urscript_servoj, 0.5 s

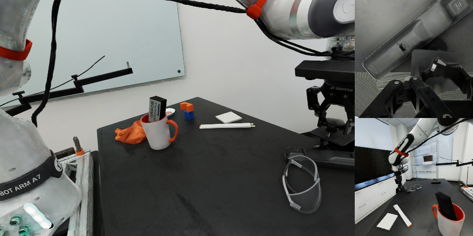R joints -18 47 0 -80 1 127 -22, 697 -236 79, 0 0 -100, -4 100 0, 51. Camera 207 -422 347, 33 84 -43, 89 -43 -16
servoj([-0.3203, 0.8117, -0.0078, -1.3935, 0.0161, 2.2220, -0.3896])
rq_move(107)

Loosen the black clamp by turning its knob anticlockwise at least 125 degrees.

servoj([-0.4935, 0.8434, 0.2161, -1.3656, -0.1687, 2.1922, -1.5261])
rq_move(224)
